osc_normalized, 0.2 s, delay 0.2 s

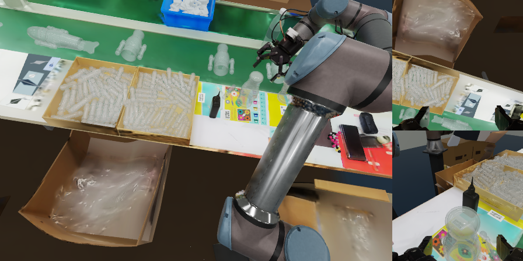R 597 -444 155, -34 69 -64, 90 44 0, 88. L 377 370 423, 49 1 -87, -2 100 0, 88. Camera 75 2 757, 45 -19 -87, -21 -97 11

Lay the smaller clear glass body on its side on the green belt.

[-0.025, 0.048, -0.043, 0.000, 0.000, 0.000, -1.00, 0.000, 0.000, 0.000, 0.000, 0.000, 0.000, -1.00]
